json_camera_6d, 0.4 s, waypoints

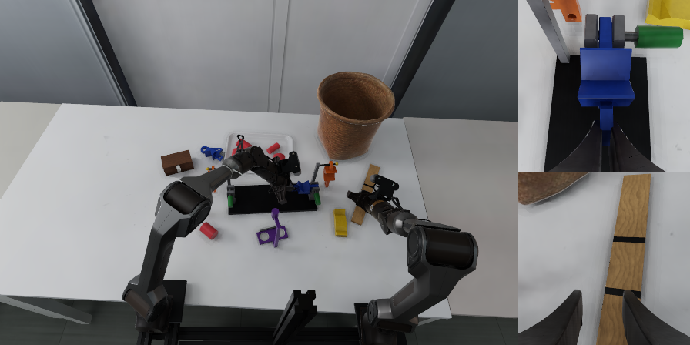R 356 81 1013, 3 -20 98, 93 36 5, 31. L 106 50 1002, 58 41 70, 8 83 -55, 8. Camera 937, 2 -56 -83
{"right": {"position": [0.356, 0.081, 1.013], "rotation": [0.359, -0.913, -0.195, 0.933, 0.356, 0.048], "gripper": 0.031}, "left": {"position": [0.106, 0.050, 1.002], "rotation": [0.808, -0.376, -0.453, 0.077, 0.830, -0.552], "gripper": 0.008}}

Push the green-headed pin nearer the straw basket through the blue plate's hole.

{"right": {"position": [0.266, 0.089, 0.988], "rotation": [0.490, -0.869, -0.067, 0.748, 0.380, 0.544], "gripper": 0.032}, "left": {"position": [0.106, 0.050, 1.002], "rotation": [0.809, -0.376, -0.452, 0.077, 0.830, -0.553], "gripper": 0.000}}
